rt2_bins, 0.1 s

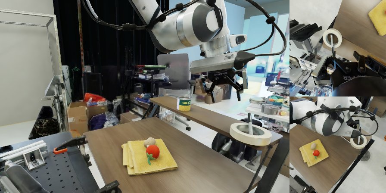R 779 -102 238, 35 -9 -93, -39 89 -23, 74. Camera 255 -410 391, 52 82 -25, 85 -53 0

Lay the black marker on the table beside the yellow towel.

0 134 123 129 128 126 129 40
